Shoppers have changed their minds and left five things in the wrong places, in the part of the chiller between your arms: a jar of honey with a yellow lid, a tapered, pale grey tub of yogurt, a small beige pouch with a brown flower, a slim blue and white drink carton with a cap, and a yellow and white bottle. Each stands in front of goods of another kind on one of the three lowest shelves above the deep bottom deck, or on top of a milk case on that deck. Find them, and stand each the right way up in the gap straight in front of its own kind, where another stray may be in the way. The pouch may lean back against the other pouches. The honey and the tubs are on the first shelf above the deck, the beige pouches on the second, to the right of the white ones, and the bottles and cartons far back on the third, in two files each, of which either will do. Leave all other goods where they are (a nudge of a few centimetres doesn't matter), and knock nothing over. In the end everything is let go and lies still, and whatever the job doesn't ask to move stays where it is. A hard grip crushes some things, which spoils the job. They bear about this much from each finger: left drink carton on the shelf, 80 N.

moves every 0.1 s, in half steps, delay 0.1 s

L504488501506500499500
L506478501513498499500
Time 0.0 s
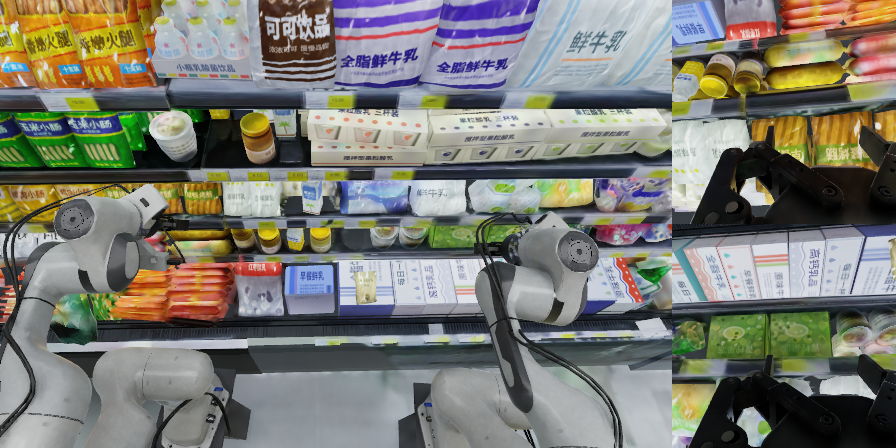C558 R606715368504588548400503504087e581670220 L393710383503586551400499509088e395672231

L513456505525496500500
L519438504533496497500
L526424502542494497500
L529416498546492496500
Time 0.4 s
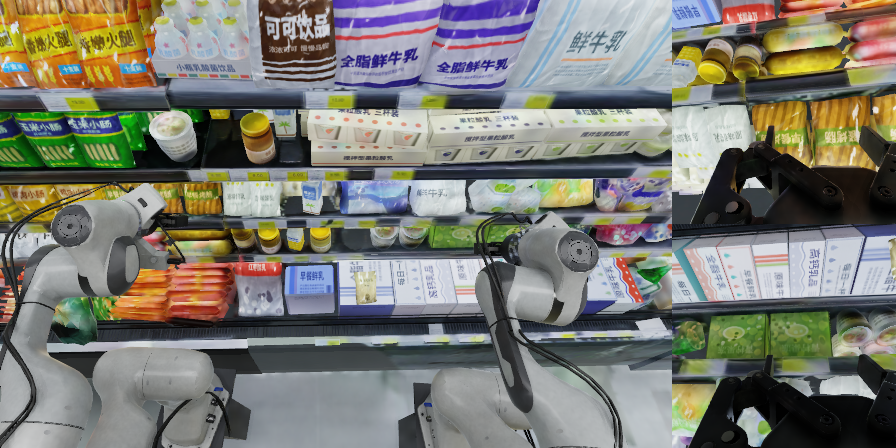C558 R606715368504588548400503504087e581670220 L394702385502579561400497508088e395676228

L534414495550492495500
L534414495551492493500
L532416495551492493500
L530416495551492493500
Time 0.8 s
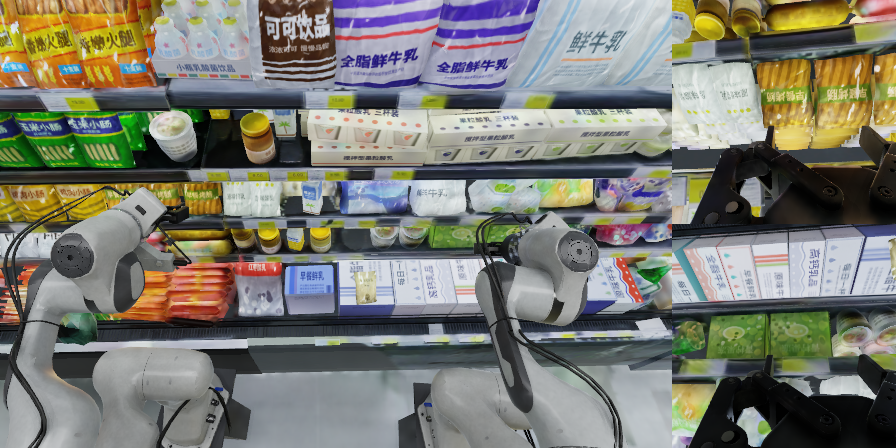C558 R606715368504588548400503504087e581670220 L399689386501562578400496504088e396684222

L530416496551492493500
L528416496549492493500
L523424497545492494500
L519430496541492493500
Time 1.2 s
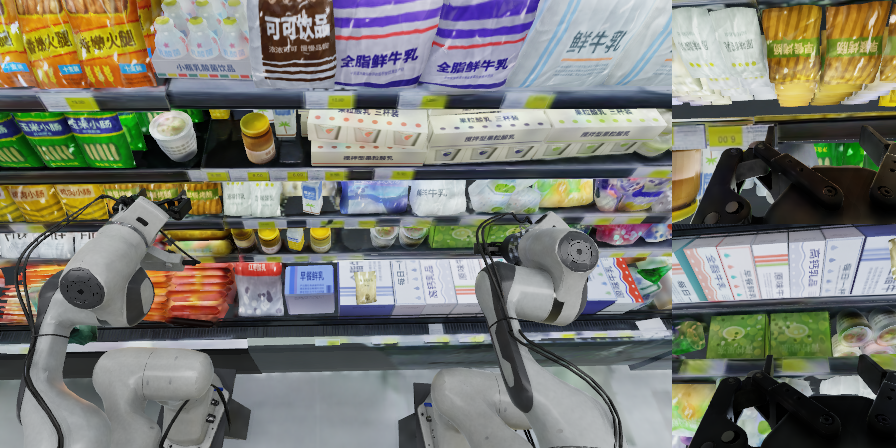C558 R606715368504588548400503504087e581670220 L403676387500541591400497501088e398690219

L515446497532494493500
L511460496526494494500
L505476495515496495500
L503488495509496496500
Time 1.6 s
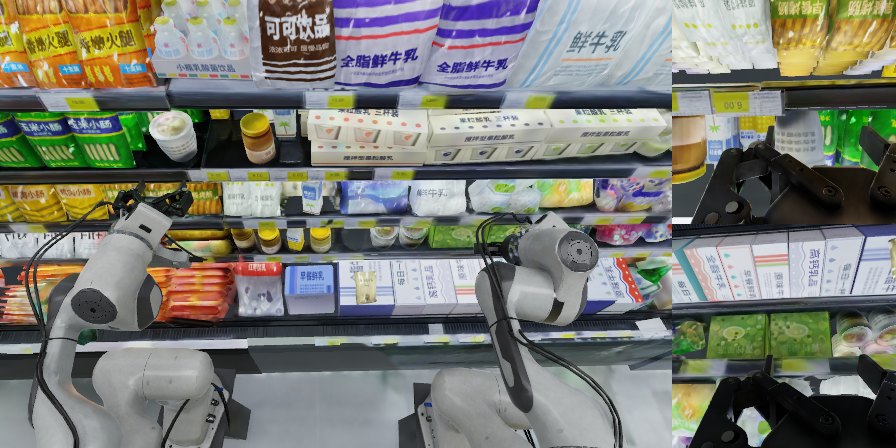C558 R606715368504588548400503504087e581670220 L405669387499528596400498500088e400692218

L501494494505496495500
L501496494505496495500
L501496494505496495500
L499496496505498497500
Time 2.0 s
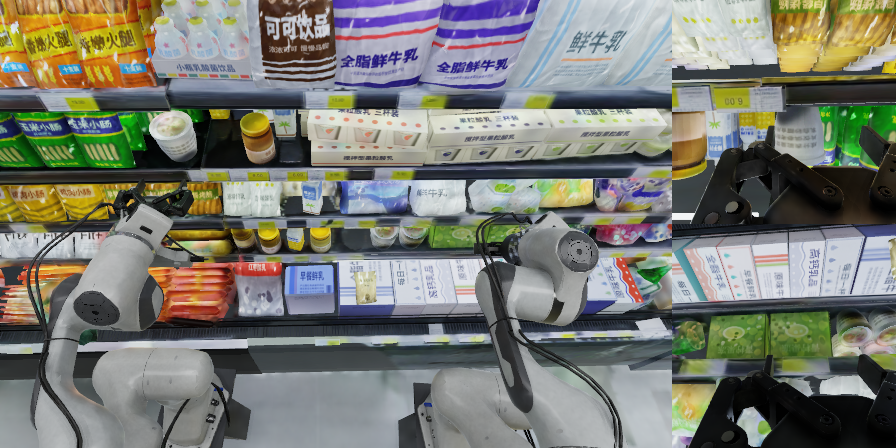C558 R606715368504588548400503504087e581670220 L405668387499527596400499499088e400692218

L499498496
L499498496
hold
hold
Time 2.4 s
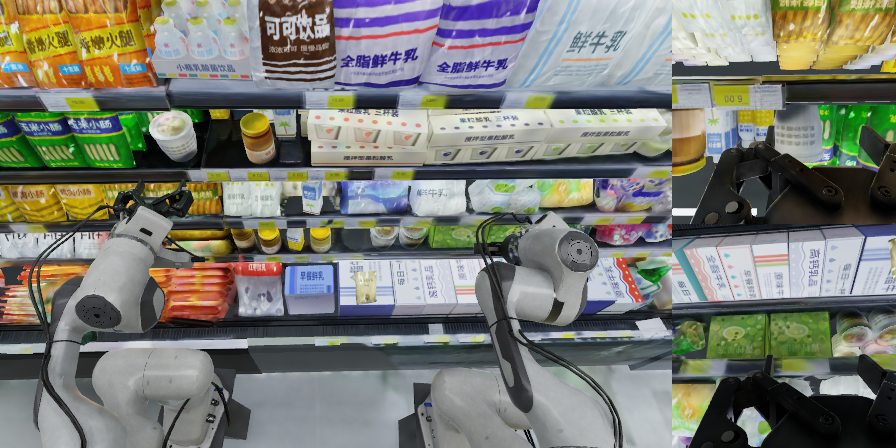C558 R606715368504588548400503504087e581670220 L405668386498526597400500498088e401693218

hold
hold
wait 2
L505504522
L509508543
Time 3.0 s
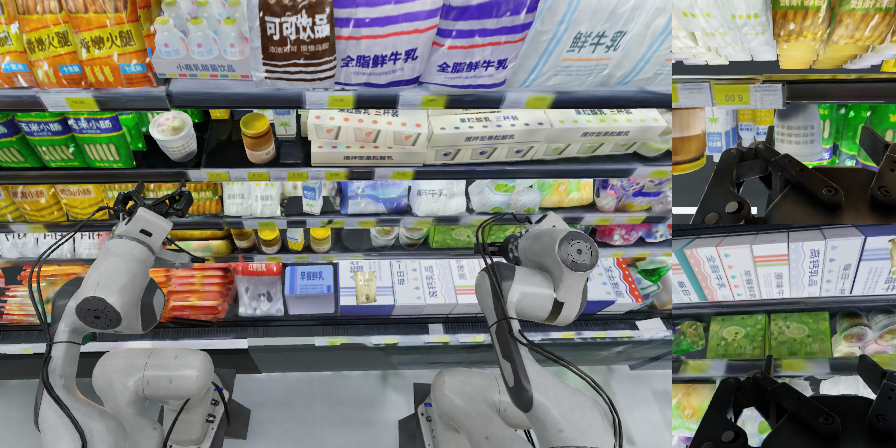C558 R606715368504588548400503504087e581670220 L405668386498525597400500498088e401692218

L515512571
L517516594
L514514602
L509508603494500499500
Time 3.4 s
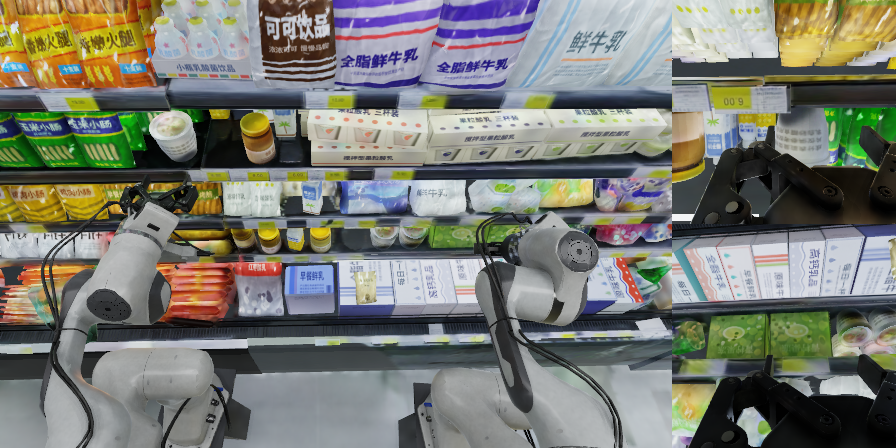C558 R606715368504588548400503504087e581670220 L407670394498524597400499498088e403683223

L506498598494500499500
L503490593
L504488573
L503488566
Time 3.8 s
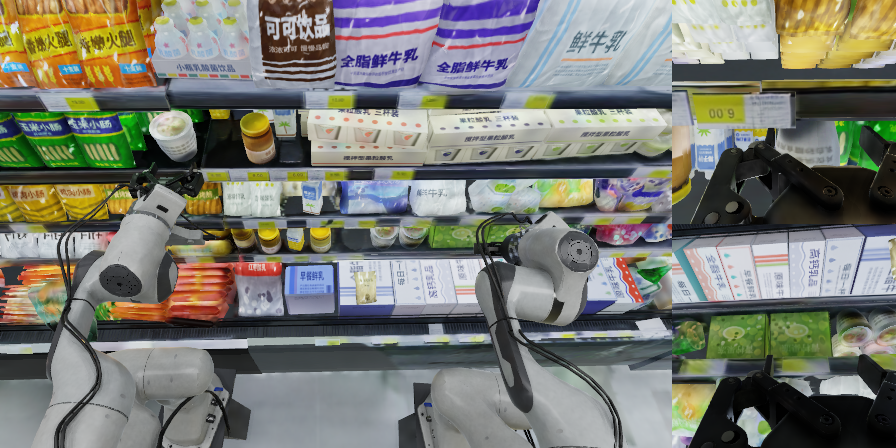C558 R606715368504588548400503504087e581670220 L407671404498525597400500498088e404670232

L503488560
L504490554
L503490550
L502490546
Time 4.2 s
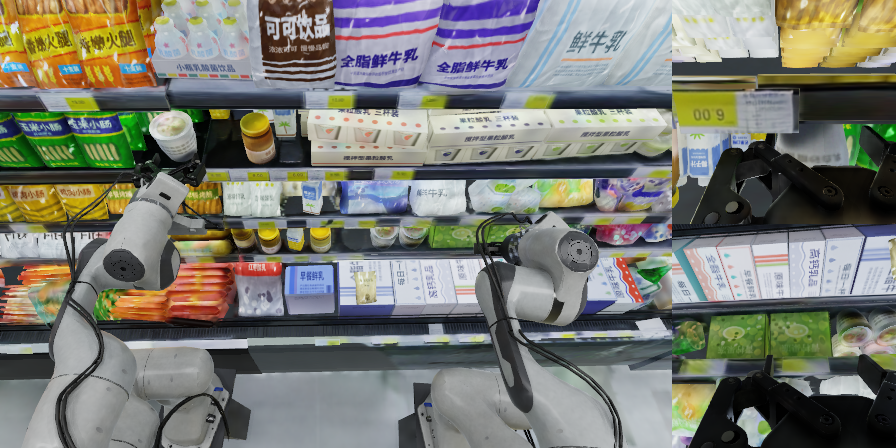C558 R606715368504588548400503504087e581670220 L407671410498526597400500498088e405664239

L501490541
L501490541
L501490539
L502490537
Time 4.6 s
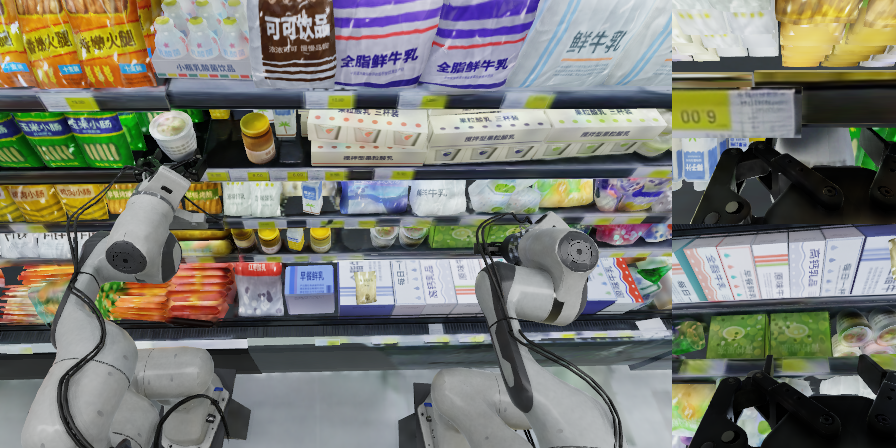C558 R606715368504588548400503504087e581670220 L407671413498526597400500498088e405661243

L501490531
L502490527
L501490521
L502492519
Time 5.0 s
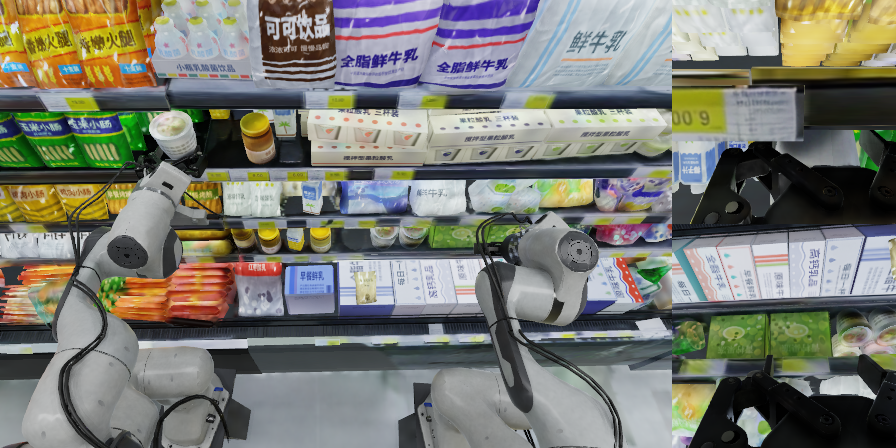C558 R606715368504588548400503504087e581670220 L407671415498526597400500498088e405659245

L500492516
L500492516
L501492515
L501494513
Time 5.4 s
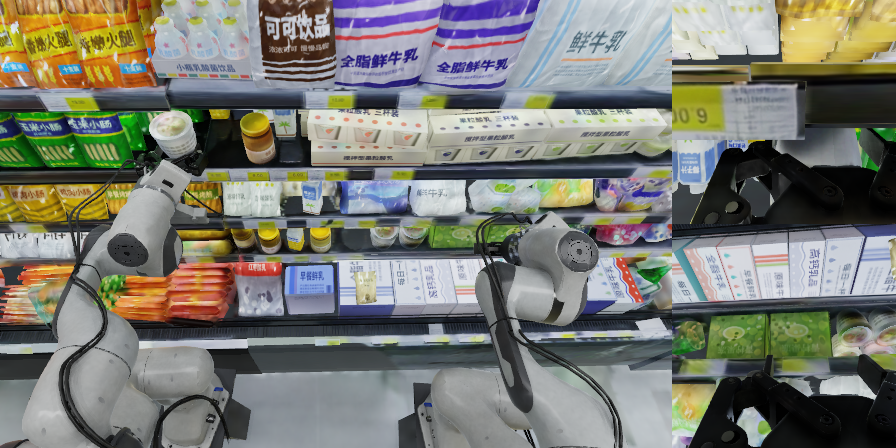C558 R606715368504588548400503504087e581670220 L407670416498526597400500498088e406658246

L500498508
hold
hold
hold
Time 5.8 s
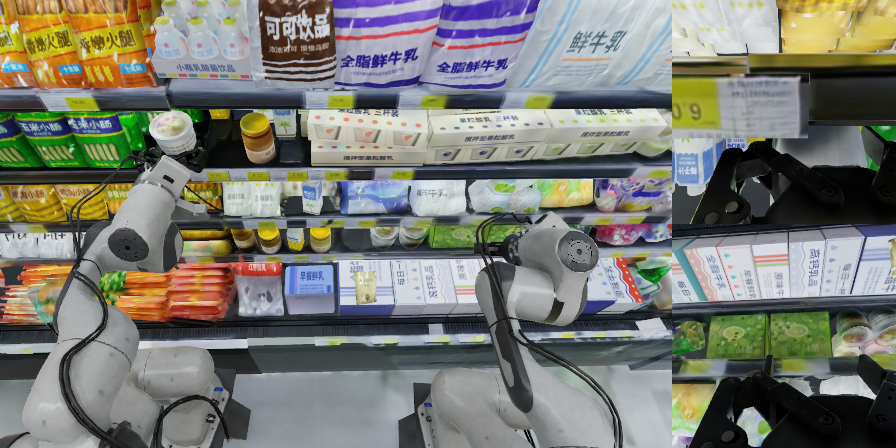C558 R606715368504588548400503504087e581670220 L407670418498526596400501498088e406657247

L499500496
L499500496
L499500496
L499500496
L499500496
L499500496
L499500496
L499500496500500500460
L499500496500500500460
L498502498500500500460
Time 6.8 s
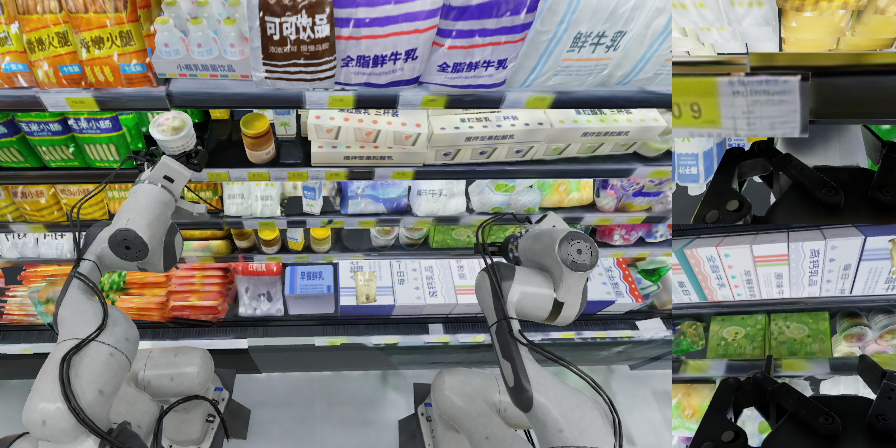C558 R606715368504588548400503504087e581670220 L407670417498526597400500498081e406657247

L498502498500500500460
L498504500500500500460
L498504500500500500460
hold
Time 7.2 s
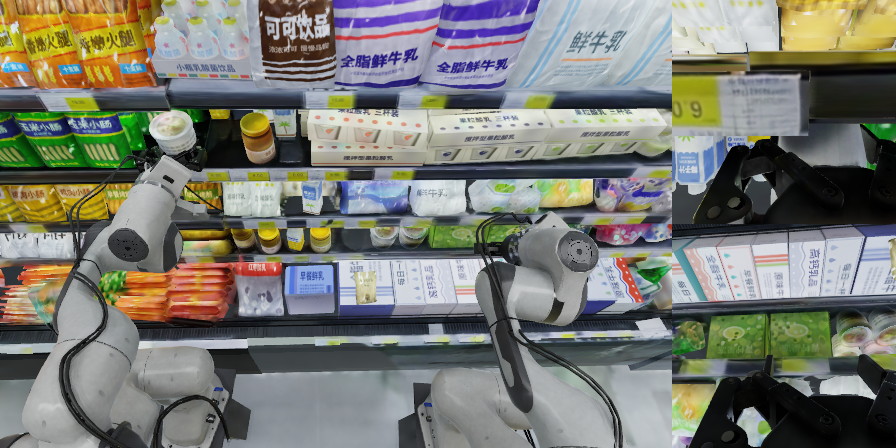C558 R606715368504588548400503504087e581670220 L407670417498526597400500498079e406657247

hold
L498492498
L499480496
L499476485
L500472473
L501472453
L503472435
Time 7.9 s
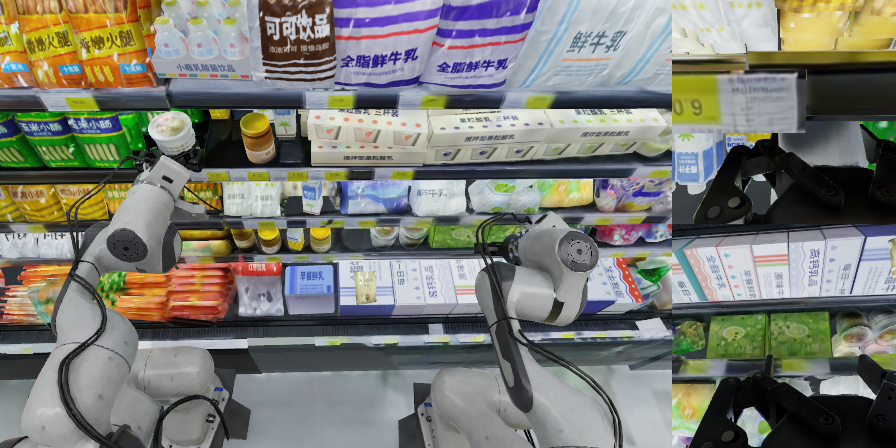C558 R606715368504588548400503504087e581670220 L407669416498527596400500498079e406660244

L506474421
L507476413
L510478410
L510480410
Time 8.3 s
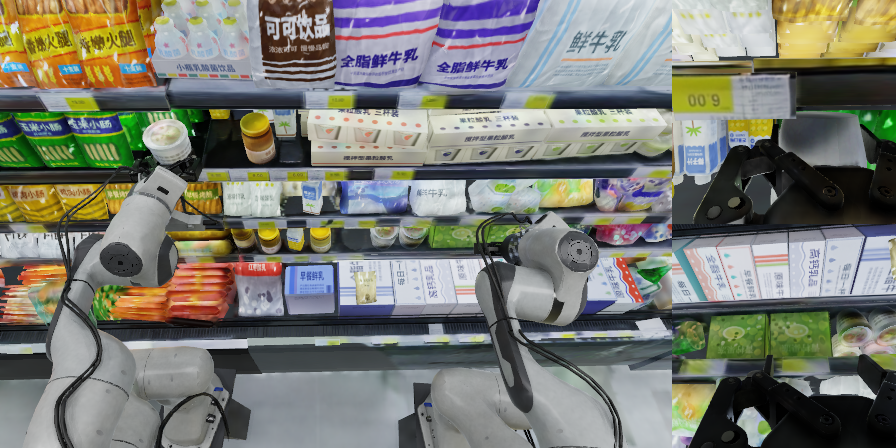C558 R606715368504588548400503504087e581670220 L406668406497527596400499497079e405668235

L510482412
L510482412
L511482408
L512482402
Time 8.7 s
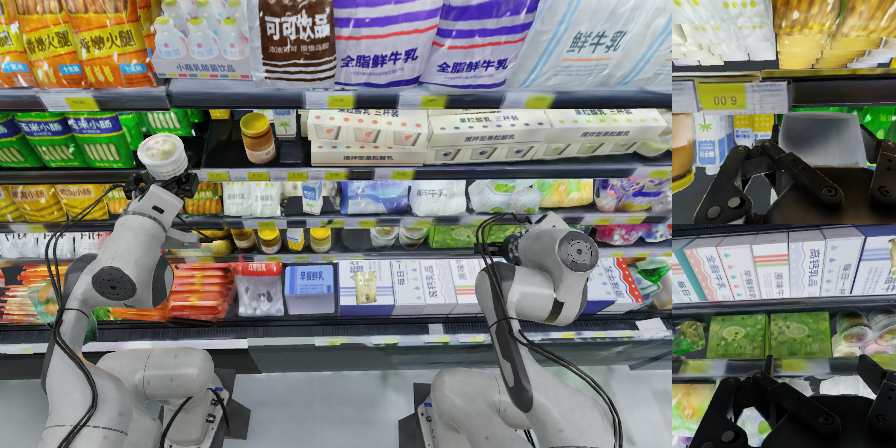C558 R606715368504588548400503504087e581670220 L406668395496528596400498497079e404681224

L525486399503504497490
L536490397505504495490
L562498416505504495490
L585506435505502495490
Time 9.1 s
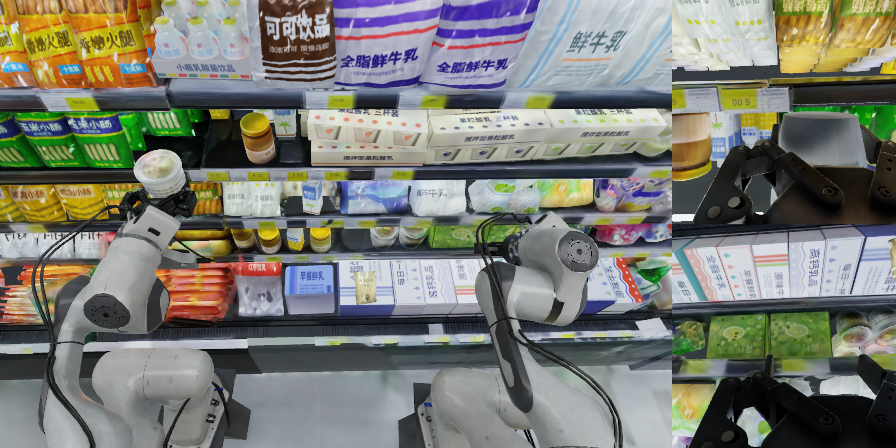C558 R606715368504588548400503504087e581670220 L409669383497528596400497498079e402697217

L577506458504502493490
L582508476504502493490
L588510485502502492490
L601514490502502492490
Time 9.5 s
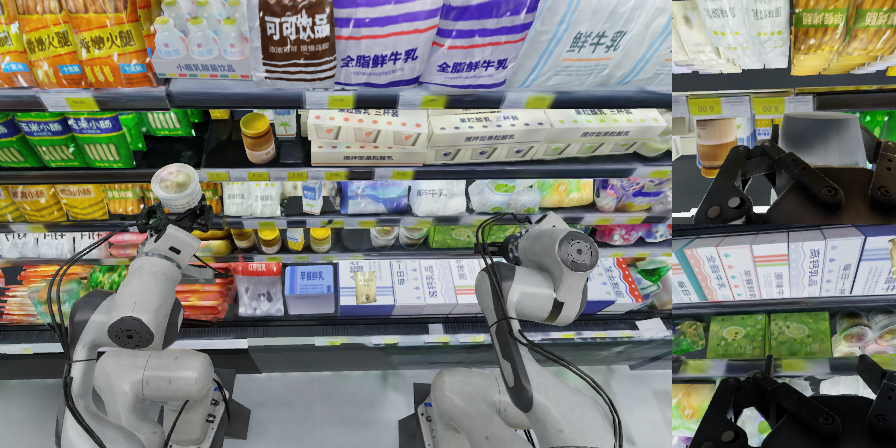C558 R606715368504588548400503504087e581670220 L419672379496527596400497497079e402706214

L586506493502502492490
L590508494502502492490
L597510498502504492490
L611512499500504492490e504466509
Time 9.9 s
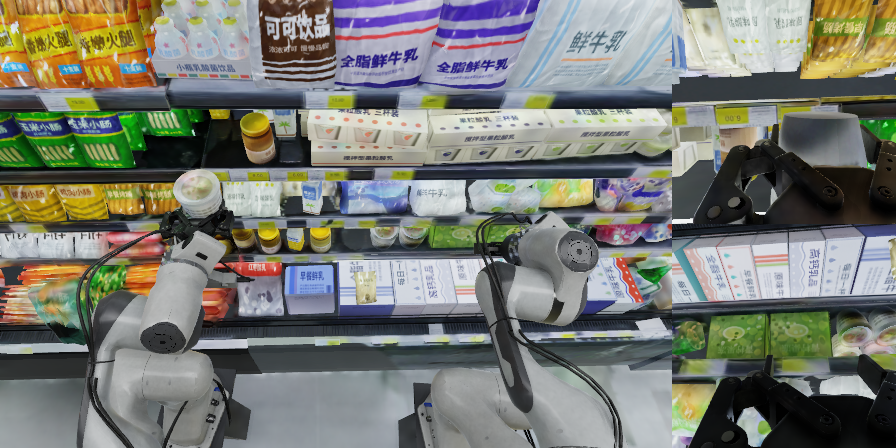C558 R606715368504588548400503504087e581670220 L429677378495526596400497496079e403706214

L597504500500506492490e500462510
L602502501500506492490
L610502503501506494490
L622506503501506494490
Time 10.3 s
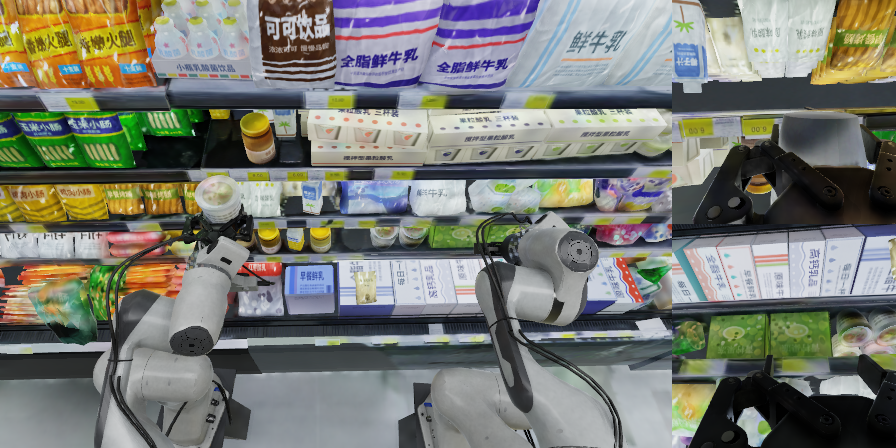C558 R606715368504588548400503504087e581670220 L439681378495526596400497496079e405705214

L604500503501506494490
L606502504500506492490
L608502504500504492490
L618506504500504492490
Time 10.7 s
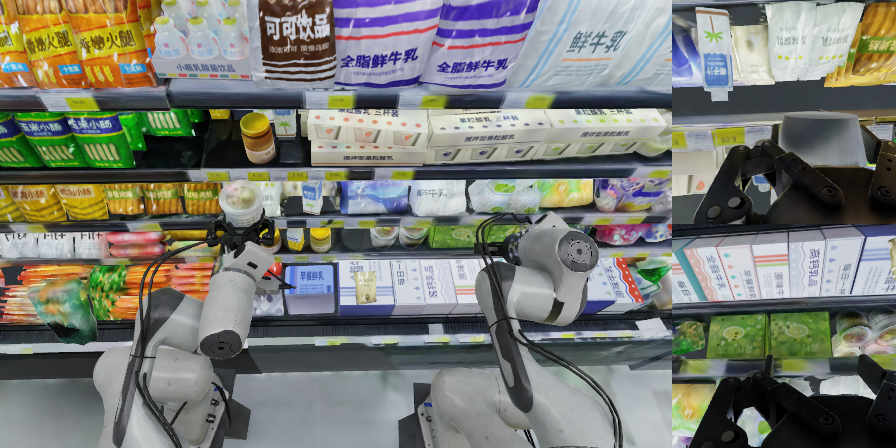C558 R606715368504588548400503504087e581670220 L451685378496526596400496497079e408702215

L601500507500502492490
L603504507500502492490
L605510508500502492490
L616518506500504492490
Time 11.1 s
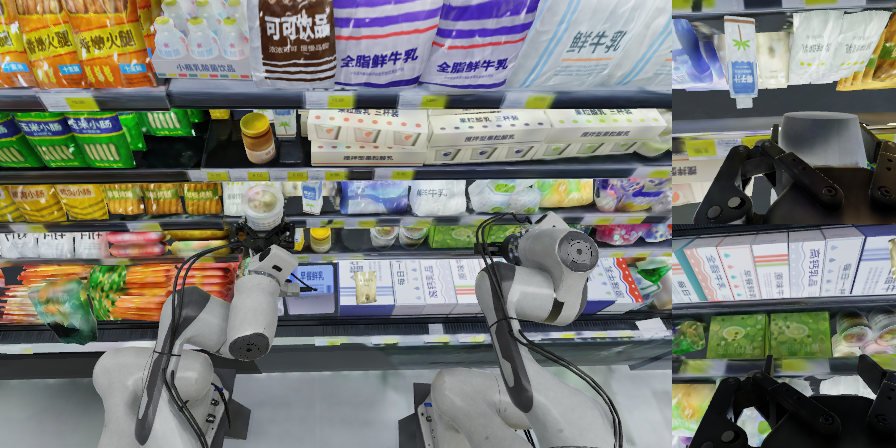C558 R606715368504588548400503504087e581670220 L462688378496526596400496496079e413700216

L599510506500504492490
L599516506500504490490
L601522505500504490490
L610530505500504490490
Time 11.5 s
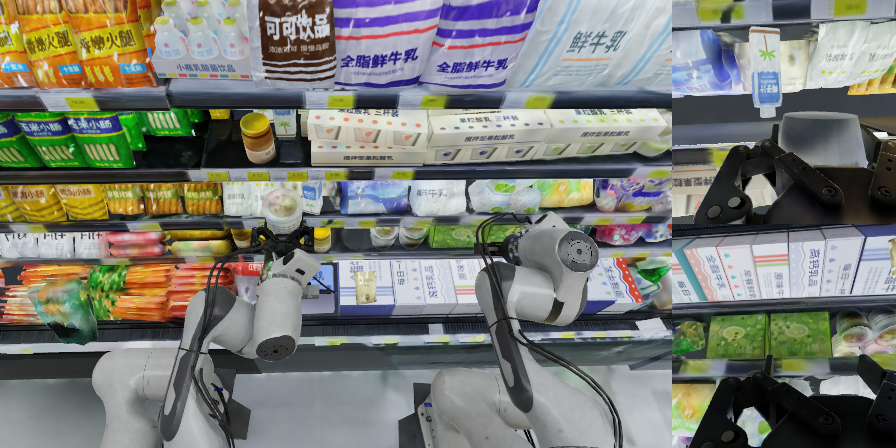C558 R606715368504588548400503504087e581670220 L473693378496526596400496497079e418699218

L594522503500504492490
L593526505500502492490
L593534505500504490490
L602544503500504490490
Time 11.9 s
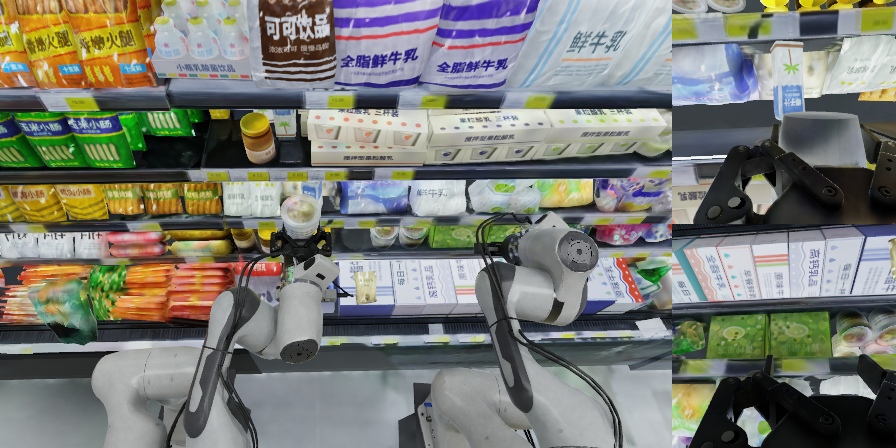C558 R606715368504588548400503504087e581670220 L482700379496526597400496497079e424699219

L588534502500504490490
L585540503500502492490
L584546503500504490490
L588558502498504489490
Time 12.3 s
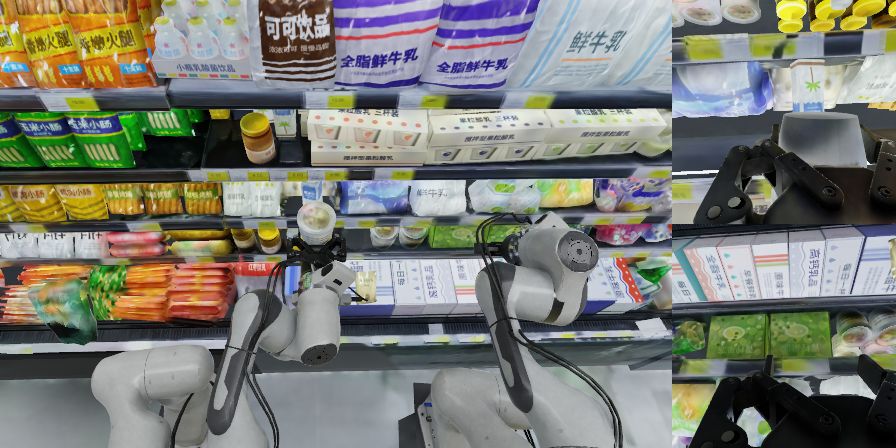C558 R606715368504588548400503504087e581670220 L491708379496525597400496497079e430701221

L578544501498504489490
L574548500498504491490
L574554500500504490490
L576568499500504490490
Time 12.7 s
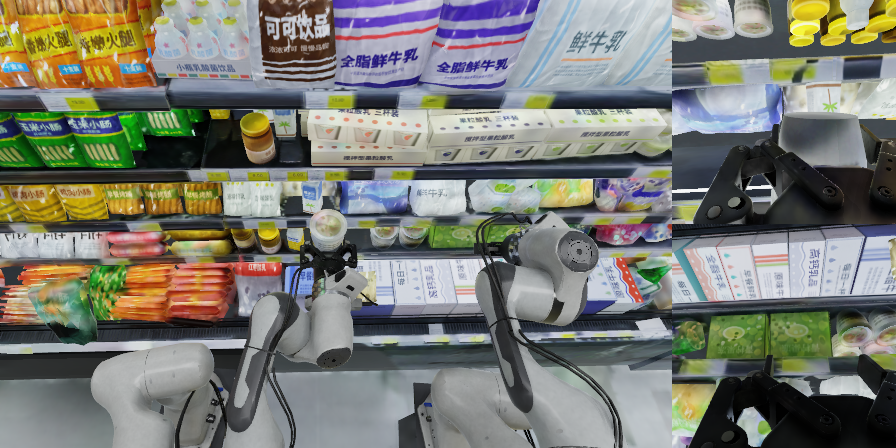C558 R606715368504588548400503504087e581670220 L497717379496526597400496497079e435703222

L566554499500502490490
L562556500500502490490
L560556499502502490490
L560566499504502491490
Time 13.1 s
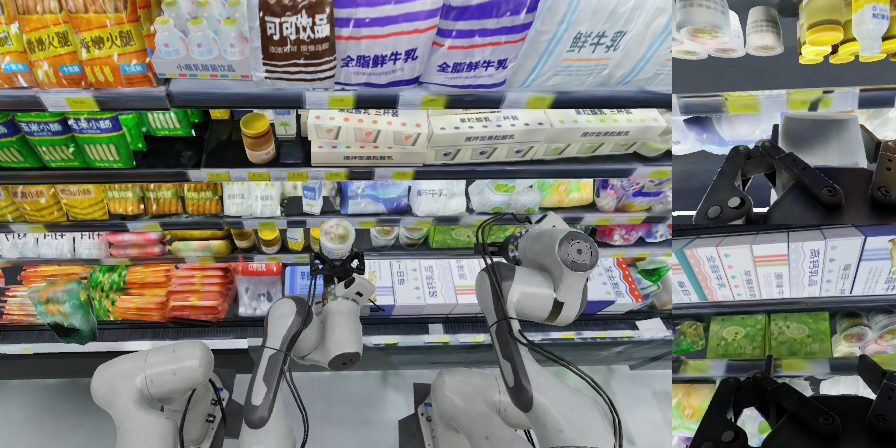C558 R606715368504588548400503504087e581670220 L503729379496528596400496497079e439706224

L553550500504504491490
L551554499506504491490e531544509
L547558501506502491490
L548570499506502491490
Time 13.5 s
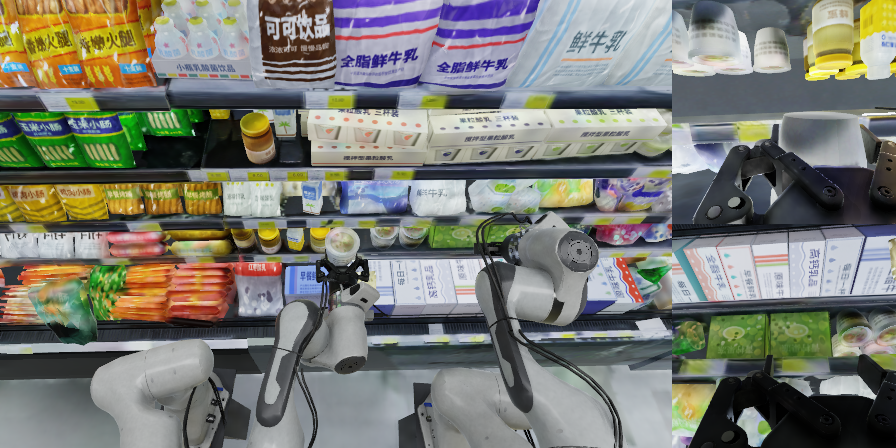C558 R606715368504588548400503504087e581670220 L506740379496528596400496497079e442710225

L545554500506502491490
L545556500506504491490
L545562500506504491490
L545574500504504491490
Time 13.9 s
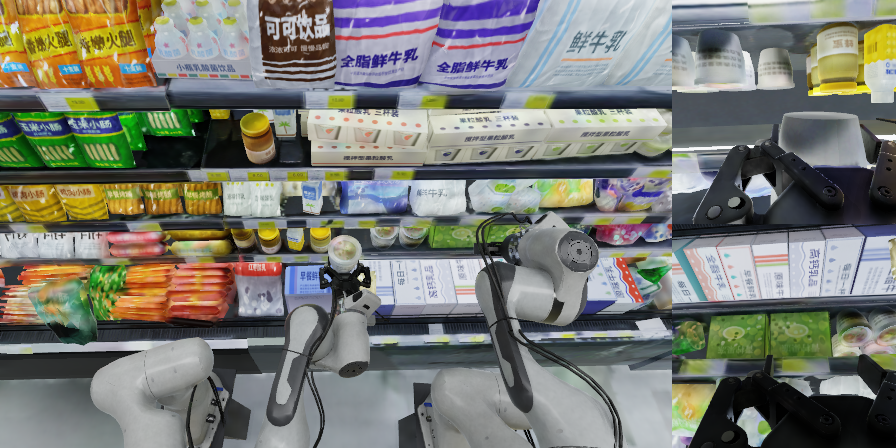C558 R606715368504588548400503504087e581670220 L508751379496528596400496497079e445714226

L541558499504504491490
L543560502506504491490
L543564502506504491490
L545572500506504491490e522554513
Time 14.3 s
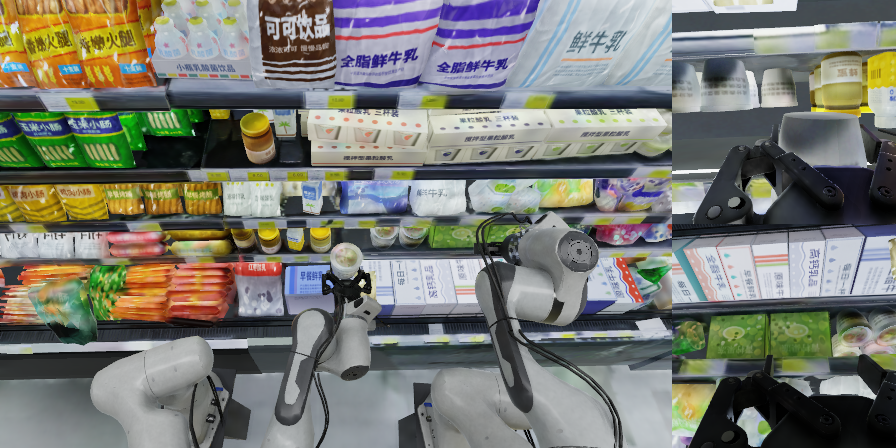C558 R606715368504588548400503504087e581670220 L510763380496528596400496497079e448719227

L543560500504504491490e520544513
L542552505504504491490
L541542509504504491490
L539536511504504491490
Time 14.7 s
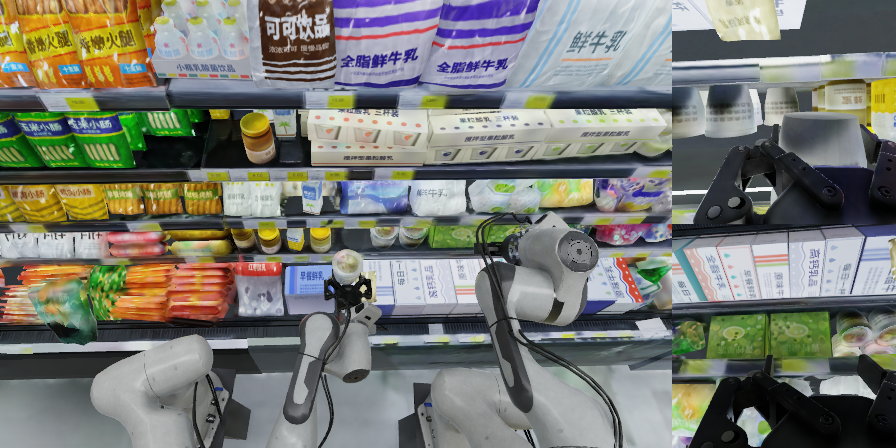C558 R606715368504588548400503504087e581670220 L511773380496528596400496497079e450724229

L539532511504504493490
L537526508504504493490e519522517
L536518504504504493490e515514514
L536510506504504491490
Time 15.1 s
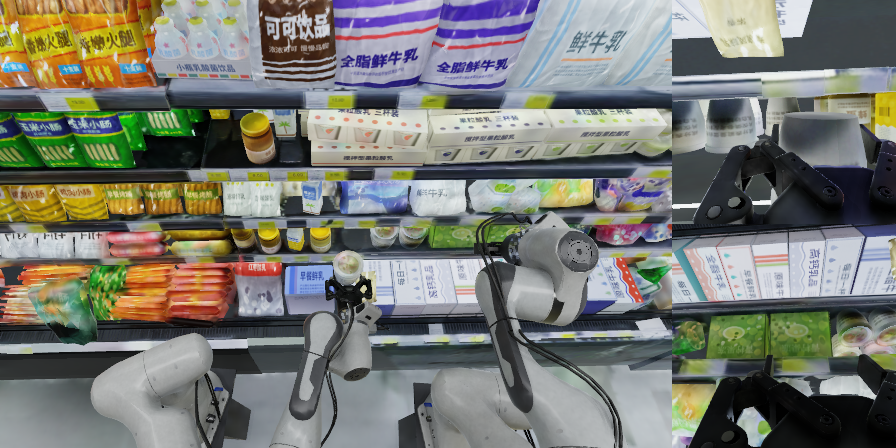C558 R606715368504588548400503504087e581670220 L512778382495527596400496496079e453727231

L533506508502504490490
L533506510502504492490
L532506513502504492490
L532506513502504492490
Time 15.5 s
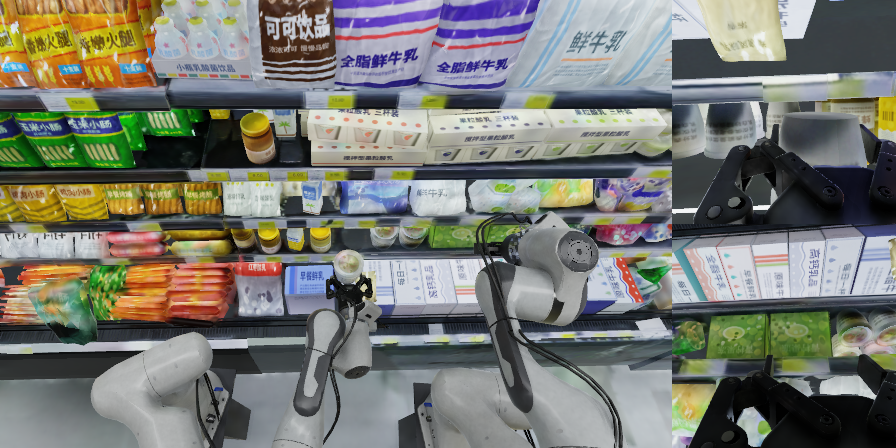C558 R606715368504588548400503504087e581670220 L512779384495527596400497496079e454727232

L531504507504504493490
L533502501504504493490e508504508
L531498497504504493490e505502505
L532498493502504492490
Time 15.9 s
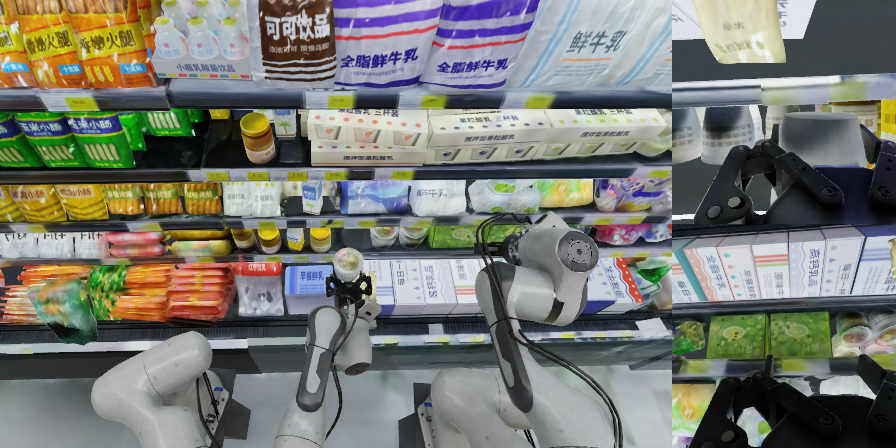C558 R606715368504588548400503504087e581670220 L512780386495526596400496496079e456727234

L532496493500504492490
L532496493500504492490
L528494496500504492490
L519494498
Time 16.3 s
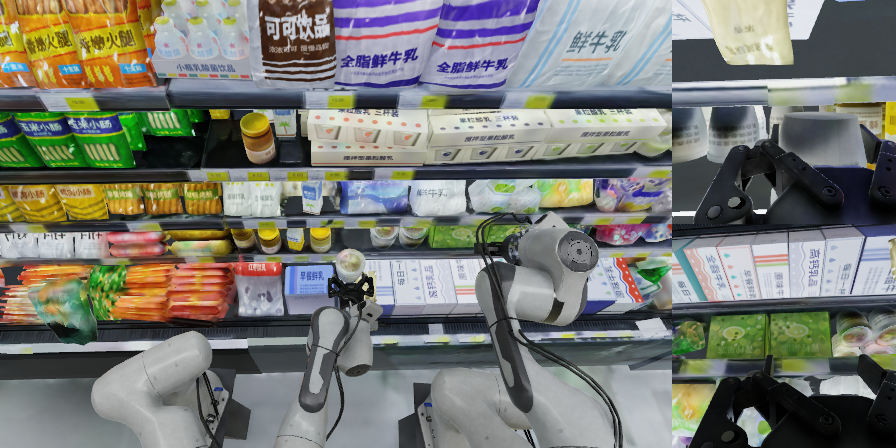C558 R606715368504588548400503504087e581670220 L515781385497526596400499498079e456727234

L508494502
L502496502
hold
hold
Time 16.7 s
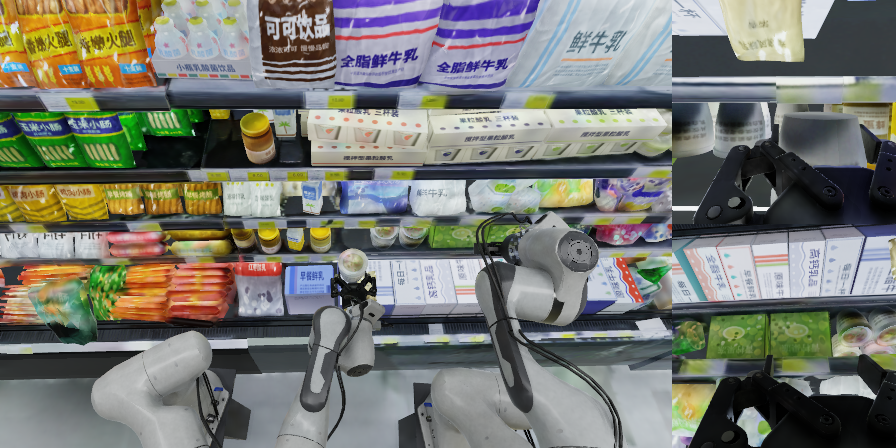C558 R606715368504588548400503504087e581670220 L516780385498526596400500498079e457727235

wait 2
L498500516
L498500534
L499500557
L500500574
L502500582
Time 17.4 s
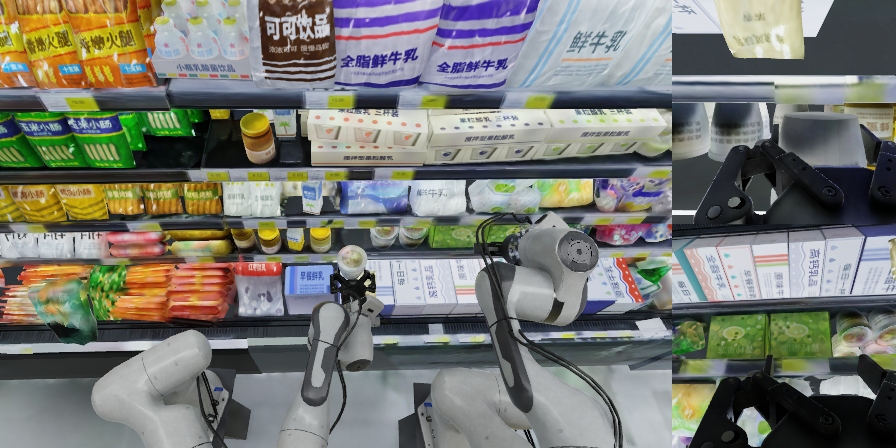C558 R606715368504588548400503504087e581670220 L515780391498527596400501498079e460727238

L506500583
L506500579
L509500576
L510498554503502507490
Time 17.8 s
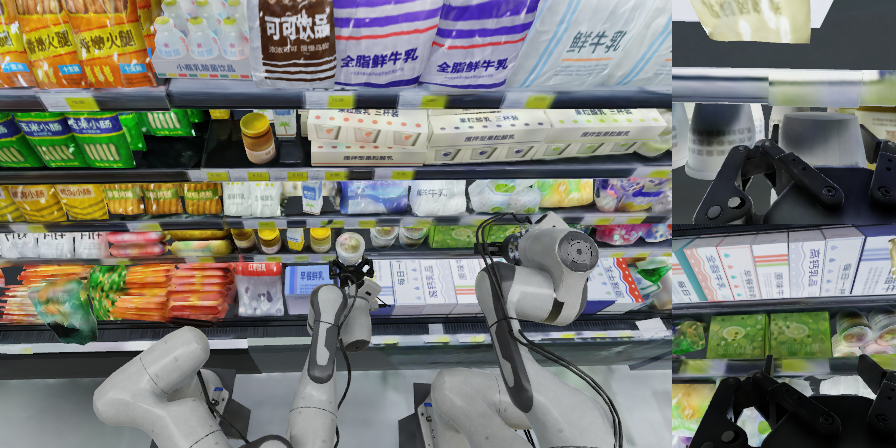C558 R606715368504588548400503504087e581670220 L515780403498527596400502497079e467729247

L512498548503502507490
L511496542503502507490e522502538
L511496540503502505490e521500535
L509496533
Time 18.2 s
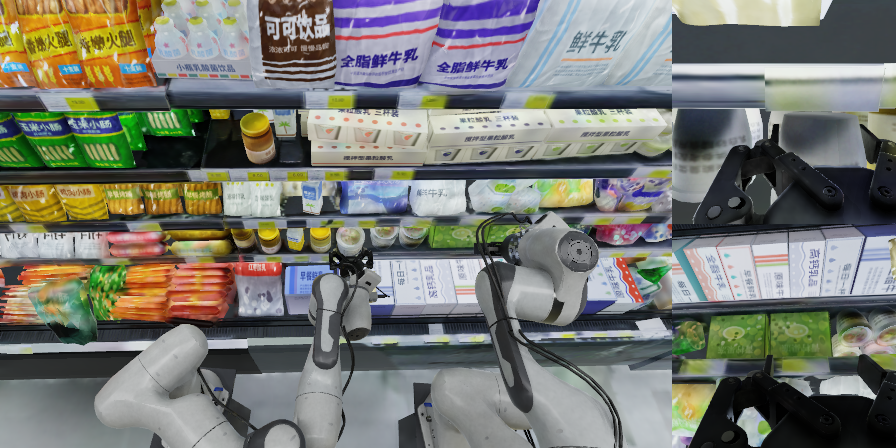C558 R606715368504588548400503504087e581670220 L515781410497526597400499497079e471730253

L508500528
L507504522
L508508518
L508508518
